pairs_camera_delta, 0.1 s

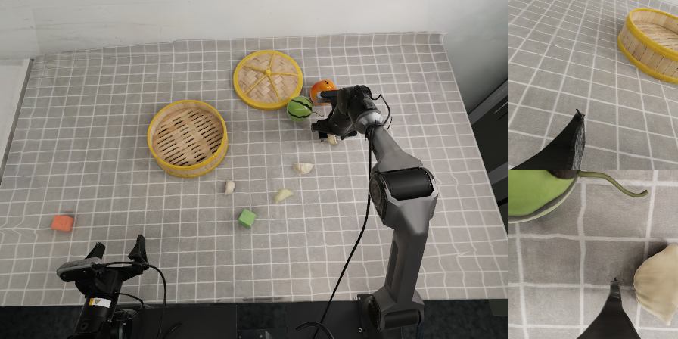R 226 -99 956, 0 29 96, 100 -7 2, 52. L -307 172 752, -2 -69 72, 96 -21 -18, 100. Camera 872, -1 -38 -92

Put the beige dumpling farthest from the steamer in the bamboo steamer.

R: position x=+1 y=+2 z=+7 grip=-11
